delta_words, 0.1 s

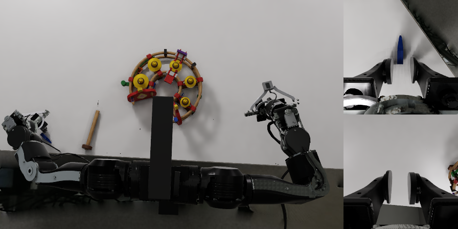R 308 1412 255, -8 89 46, -98 1 -19, 25. L -477 1548 164, 10 99 -10, -68 0 -74, 31. Camera 1560, 0 99 15, 100 0 0

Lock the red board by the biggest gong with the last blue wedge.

R right 0 tipaway 0 open 1 L right 2 down 4 near 1 tipaway 0 open 1
